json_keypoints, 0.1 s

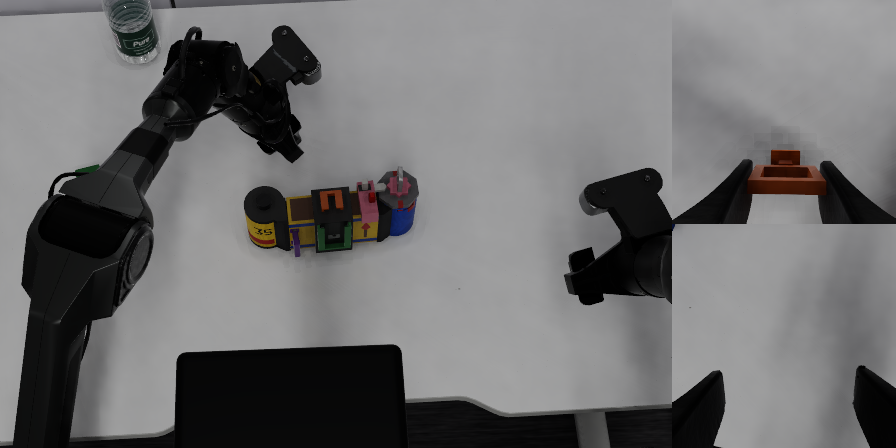R 232 -292 177, 46 11 -88, 25 -97 1, 68. L 480 50 63, 21 -32 -92, -84 -54 0, 33. Camera -193 17 1144, 45 -2 -89, -5 -100 0
{"right": {"points": [177.2, -305.0, 282.6, 221.0, -249.4, 176.2, 242.8, -334.6, 176.9]}, "left": {"points": [455.2, 89.2, 173.5, 457.4, 36.0, 62.7, 502.2, 64.8, 62.6]}}

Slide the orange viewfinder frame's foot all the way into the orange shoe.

{"right": {"points": [188.5, -302.1, 289.1, 234.6, -241.6, 186.1, 251.1, -329.0, 180.7]}, "left": {"points": [436.7, 82.2, 194.4, 447.7, 33.0, 83.5, 480.6, 59.5, 83.1]}}
